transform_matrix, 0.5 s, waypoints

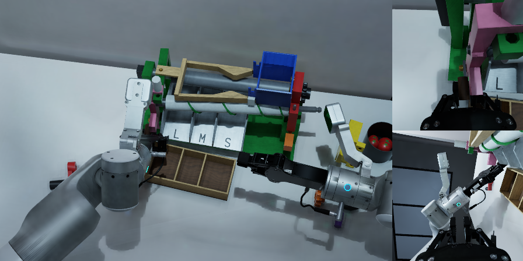R 542 -32 173, 14 99 -2, 16 -4 -99, 12. L 632 163 47, 71 2 -70, 7 -100 5, 15. Camera 103 -15 1043, 48 8 -87, 15 -99 0
right matrix: 0.977 0.160 0.142 0.542 -0.137 -0.044 0.990 -0.032 0.165 -0.986 -0.021 0.173; gripper: 0.012
left matrix: 0.697 0.074 0.714 0.632 0.085 -0.996 0.020 0.163 0.712 0.047 -0.700 0.047; gripper: 0.015

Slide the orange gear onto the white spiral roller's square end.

right matrix: 0.924 -0.049 0.380 0.540 -0.382 -0.171 0.908 -0.061 0.021 -0.984 -0.177 0.155; gripper: 0.051
left matrix: 0.696 0.074 0.714 0.612 0.087 -0.996 0.018 0.163 0.713 0.049 -0.700 0.066; gripper: 0.030
